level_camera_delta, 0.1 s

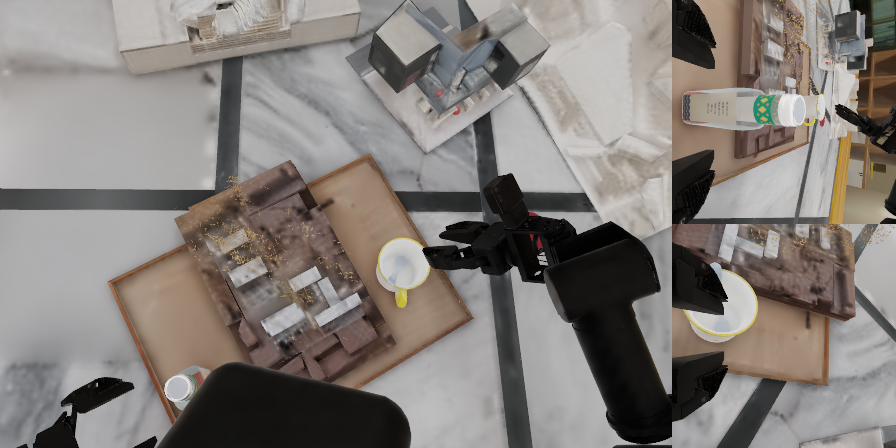R 251 877 248, -53 80 28, 71 24 66, 40. L -241 875 -42, 79 41 45, 49 -1 -87, 82. Camera 1020, 7 95 30, 100 -7 0

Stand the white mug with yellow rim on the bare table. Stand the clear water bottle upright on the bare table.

R492523500499500500499 L527512516501500500500
